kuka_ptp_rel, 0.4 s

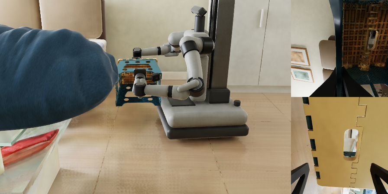R joints 9 67 13 -112 -49 -81 5, 341 -203 332, 9 95 -31, 3 31 95, 89. L joints -5 49 -13 -114 -47 -75 12, 341 58 407, -9 -98 19, -3 -19 -98, 5. Camera 488 1797 878, -10 -93 -34, -99 10 0

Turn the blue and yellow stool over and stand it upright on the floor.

L: PTP_REL {A1 0.50, A2 -0.80, A3 0.69, A4 0.21, A5 1.32, A6 -0.64, A7 -1.99}
L: GRIP(0.0)
